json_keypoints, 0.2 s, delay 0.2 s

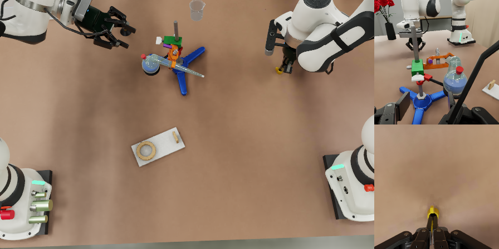R 395 -374 32, 1 1 -100, 96 -28 0, 4. L 447 162 190, -34 -87 -36, -93 36 1, 61. Camera -185 -6 1067, 34 0 -94, -5 -100 -2
{"right": {"points": [394.5, -375.3, 151.8, 383.6, -371.1, 31.7, 407.1, -377.9, 31.8]}, "left": {"points": [488.5, 266.3, 233.8, 409.9, 177.0, 190.5, 485.1, 147.8, 189.5]}}

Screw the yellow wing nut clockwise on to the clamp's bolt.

{"right": {"points": [392.4, -374.9, 151.9, 382.9, -372.5, 31.9, 402.4, -378.1, 32.0]}, "left": {"points": [488.4, 266.3, 233.7, 409.9, 177.0, 190.4, 484.9, 147.8, 189.4]}}
